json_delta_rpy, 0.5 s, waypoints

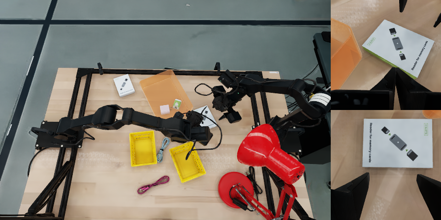R 125 -231 49, -14 37 -92, 92 39 1, 61. L 55 -124 52, 56 -40 -72, -58 -81 0, 0. Camera -336 7 1023, 43 1 -90, 2 -100 0

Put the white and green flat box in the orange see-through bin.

{"right": {"position": {"x": 0.2, "y": 0.0, "z": -2.4}, "rotation": {"roll": 0.0, "pitch": -0.1, "yaw": 0.0}, "grip": 0.77}, "left": {"position": {"x": -0.1, "y": -1.3, "z": -7.9}, "rotation": {"roll": 0.0, "pitch": -0.4, "yaw": 0.3}}}
